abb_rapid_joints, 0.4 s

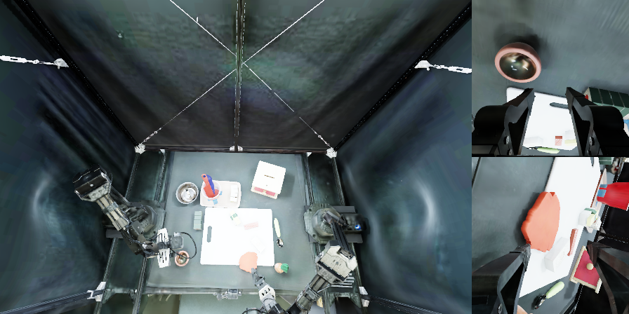R joints 55 35 -1 -52 85 39, -234 -98 65, 68 48 -55, 44 33 83, 62. L joints -51 -24 56 29 48 -84, -131 267 84, 6 -41 -91, 97 23 -5, 36. Camera -169 8 1127, 44 -1 -90, 2 -100 2
T_ROB_R: MoveAbsJ [54.5,35.4,-0.9,-52.2,85.4,38.7], vmax, fine, tool0;
T_ROB_R: g_MoveTo 62.0;
T_ROB_L: MoveAbsJ [-51.4,-24.3,55.7,29.3,48.0,-83.8], vmax, fine, tool0;
T_ROB_L: g_MoveTo 35.6;

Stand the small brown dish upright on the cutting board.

T_ROB_R: g_MoveTo 62.4;
T_ROB_L: MoveAbsJ [-54.6,-17.3,53.0,31.9,49.0,-92.1], vmax, fine, tool0;
T_ROB_L: g_MoveTo 36.0;
